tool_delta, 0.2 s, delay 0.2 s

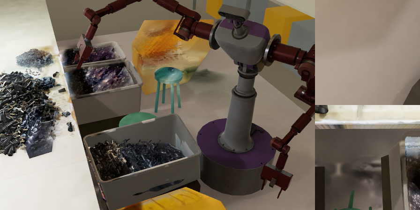R -490 936 1825, -47 88 -9, -32 -7 95, 92. L 673 1543 1340, -16 97 -18, -78 -1 62, 92. Base. Camera 1077, 0 56 83, 100 0 0

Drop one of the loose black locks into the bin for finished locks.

L500500500500500500500 B519494516
